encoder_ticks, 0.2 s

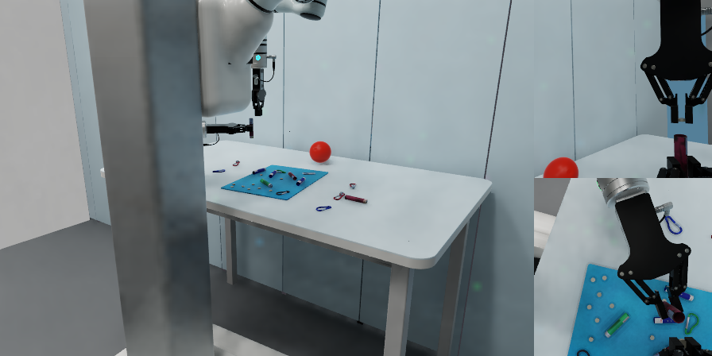R joints 95 109 -127 -68 -105 -93 152, 274 52 223, 0 1 -100, 95 32 1, 8. L joints 14 -118 105 49 40 75 -31, 263 81 172, 63 -78 0, -78 -63 0, 12. Camera -765 -737 390, 78 57 -28, 59 -81 -1
3132,3283,600,1279,853,984,3777,8,2207,711,3247,2601,2501,2903,1698,12

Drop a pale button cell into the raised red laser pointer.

3159,3304,603,1311,852,988,3777,0,2207,711,3247,2601,2501,2903,1698,0
